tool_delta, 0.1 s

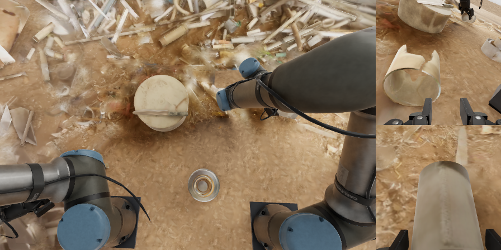R 404 863 405, 64 75 -19, -29 0 -96, 87. L -503 799 31, 80 41 43, 57 -34 -75, 36. Camera 906, -2 94 34, 100 2 0

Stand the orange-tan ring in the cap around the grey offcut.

R501500506500499500460 L500500500500500500499
